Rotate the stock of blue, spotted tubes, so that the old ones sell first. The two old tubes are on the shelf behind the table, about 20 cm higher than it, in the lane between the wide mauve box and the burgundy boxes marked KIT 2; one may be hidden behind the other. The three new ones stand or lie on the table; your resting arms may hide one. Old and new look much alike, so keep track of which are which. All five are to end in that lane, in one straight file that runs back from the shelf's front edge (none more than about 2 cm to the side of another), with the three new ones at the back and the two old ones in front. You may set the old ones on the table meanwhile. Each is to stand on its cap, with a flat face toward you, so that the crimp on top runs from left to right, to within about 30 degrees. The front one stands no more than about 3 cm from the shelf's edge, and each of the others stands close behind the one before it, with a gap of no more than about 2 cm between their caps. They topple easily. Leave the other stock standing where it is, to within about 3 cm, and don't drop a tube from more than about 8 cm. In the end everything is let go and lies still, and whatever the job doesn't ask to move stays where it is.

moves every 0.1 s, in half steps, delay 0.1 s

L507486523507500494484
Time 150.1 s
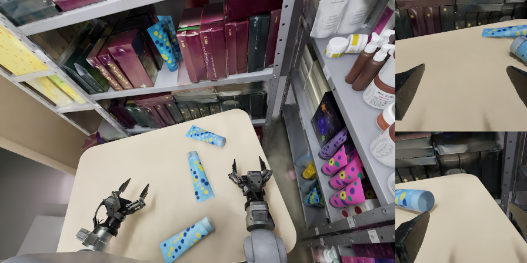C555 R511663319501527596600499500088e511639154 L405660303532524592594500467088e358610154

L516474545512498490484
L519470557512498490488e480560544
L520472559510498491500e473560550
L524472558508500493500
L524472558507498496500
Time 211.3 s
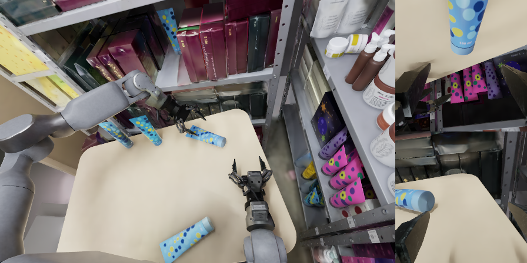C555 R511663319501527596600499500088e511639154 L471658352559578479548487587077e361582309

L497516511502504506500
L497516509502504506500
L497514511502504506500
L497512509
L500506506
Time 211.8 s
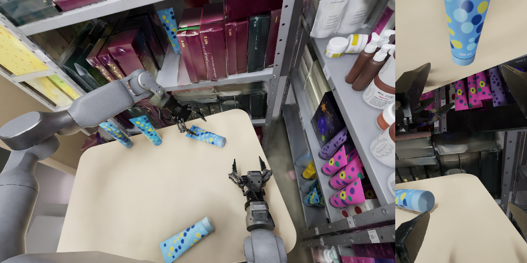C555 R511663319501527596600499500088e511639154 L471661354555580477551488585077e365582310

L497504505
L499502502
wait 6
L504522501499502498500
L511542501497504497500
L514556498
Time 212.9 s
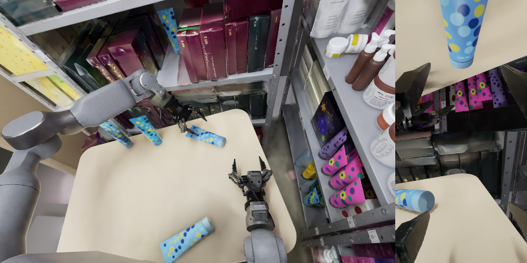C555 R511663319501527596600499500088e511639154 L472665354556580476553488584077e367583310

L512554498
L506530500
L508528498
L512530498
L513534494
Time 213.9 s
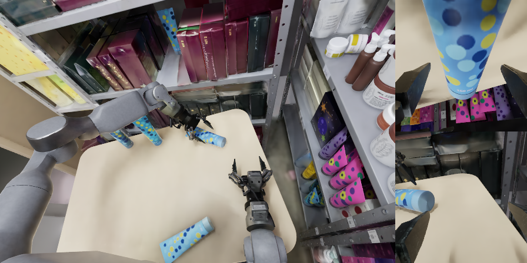C555 R511663319501527596600499500088e511639154 L476678353556579476553489584077e373591311

L506516498
L506516498
L505514496
L502508499499500498460
L502502499499500498460
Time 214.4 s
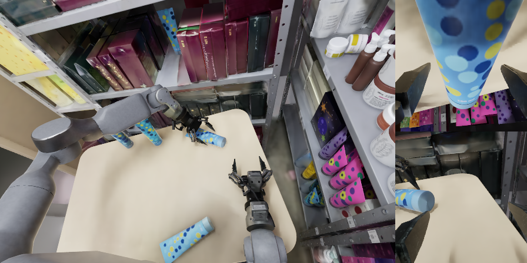C555 R511663319501527596600499500088e511639154 L477681352556579476553489584068e375592311

L500500500500500500460e503492503
L502500499500500500460e503492503
L502500499500502500460
L502498499500500500460
hold
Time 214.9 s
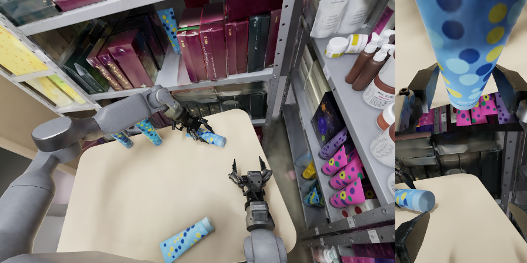C555 R511663319501527596600499500088e511639154 L477682352556579475553489584057e375592311

hold
hold
hold
L500474500501494498490
L502448499505488494490
L512426490502478491490
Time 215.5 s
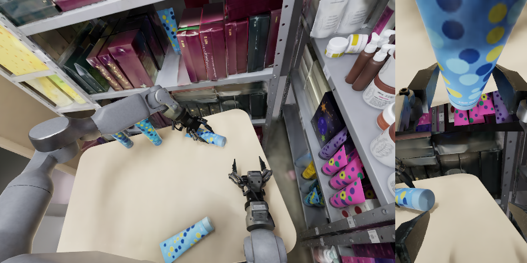C555 R511663319501527596600499500088e511639154 L476678353558579479548488587057e370590310

L522416477497472489490
L525420465488472487490
L525422463483472484490
L524428468481474485490
L520436469478476488490
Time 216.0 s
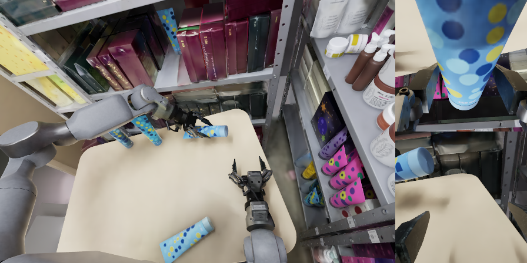C555 R511663319501527596600499500088e511639154 L481659348570571489521495598057e356587306

L519442473475476487490
L516444476473476487490
L510450478471478488490
L513448480473480487490
L508452485471480488490
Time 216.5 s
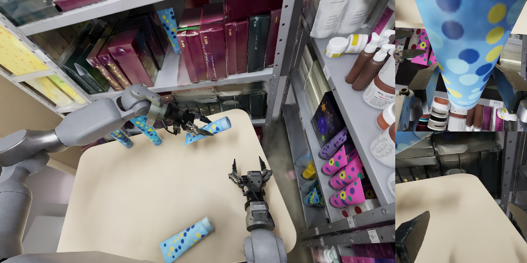C555 R511663319501527596600499500088e511639154 L484646343579560489500518598057e349590302

L508454485471482488490
L505460488471482488490
L503462489469482486490e480498487
L502464491469482486490e480492489
L498468494471484488490
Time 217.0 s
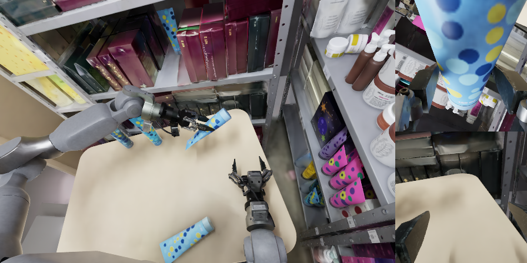C555 R511663319501527596600499500088e511639154 L485635340588547489487546588057e344593298

L498470494469484486490
L496472495469484486490
L495472497469484486490e480490489
L495472497468484484490e481484491
L492478500471486488490
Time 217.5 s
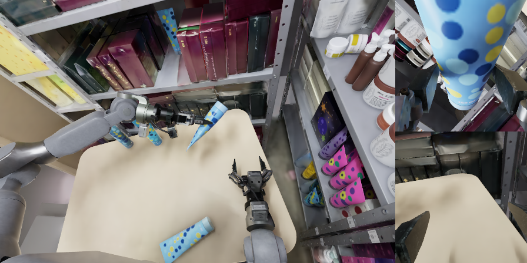C555 R511663319501527596600499500088e511639154 L485628340594532491483571568057e340594295

L492480500471486486490
L492480502468486484490
L491480505468486484490
L490480507470486484490e483496486
L488480508470484484490e483494486
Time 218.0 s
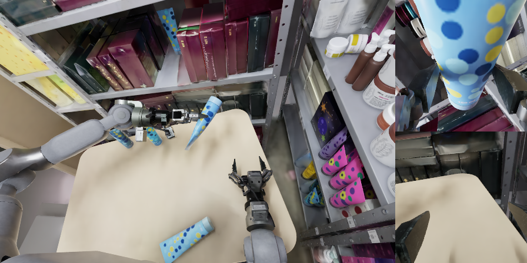C555 R511663319501527596600499500088e511639154 L482623341599517497486589543057e335596291

L485484507470486484490
L485486507470486482490
L486488510470486482490
L484486511470486482490
L483486513470484482490
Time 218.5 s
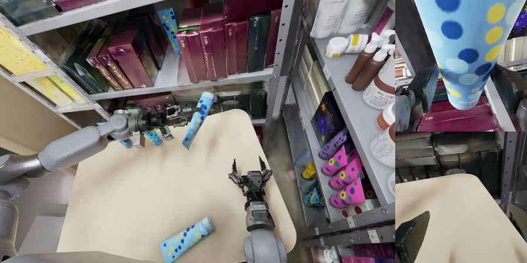C555 R511663319501527596600499500088e511639154 L478620345600503508496599515057e331597286

L483488513470484484490
L483488511472486483490
L481488514471486481490
L480490516471484480490
L480490516471484481490
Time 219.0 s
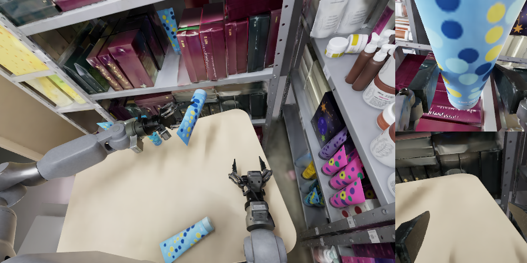C555 R511663319501527596600499500088e511639154 L473618350597492524512599488057e328600282

L480490516471484481490
L479490519471484481490
L479492519473484481490
L479490519473482481490
L477492521471482481490
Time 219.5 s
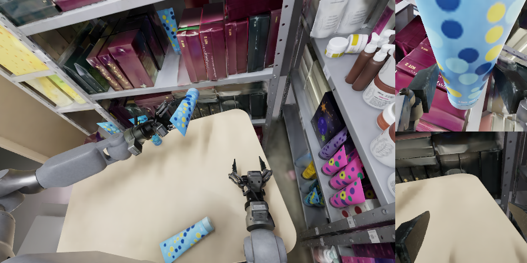C555 R511663319501527596600499500088e511639154 L467617356589485542531589466057e326602278

L479490519473482481490
L477490521473482481490
L477492521473482481490
L476492524474482483490e497518484
L476492524474482483490e498520486
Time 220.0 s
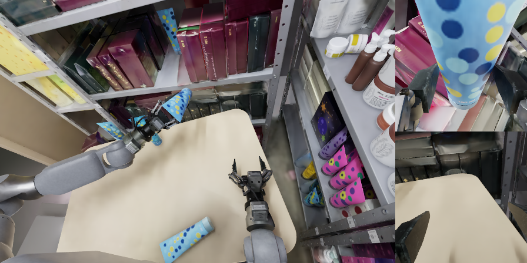C555 R511663319501527596600499500088e511639154 L460617363578486561550572452057e325605275

L476492524474480483490
L476490526474480483490
L480490523474480483490
L480488525474480483490
L482488524475480485490
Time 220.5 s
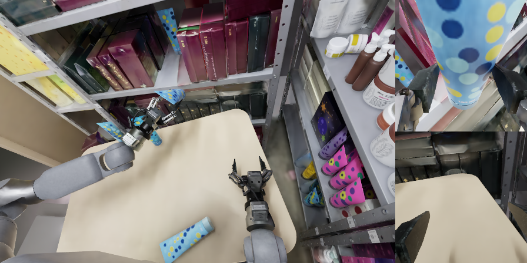C555 R511663319501527596600499500088e511639154 L453618370563494577569550448057e325608274

L481486527475478485490
L480486525475478485490
L482486524477480486490
L490486516487488491490
L494484514489490493490e516518506
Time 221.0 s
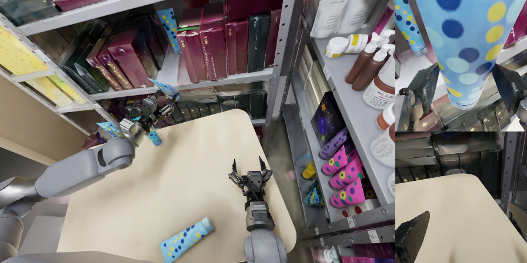C555 R511663319501527596600499500088e511639154 L448617377548507587582531452057e329611276

L489488518485486492490e519520509
L490484516486486489490
L495486510492492494490
L497488509493494496490
L493488512490490495490
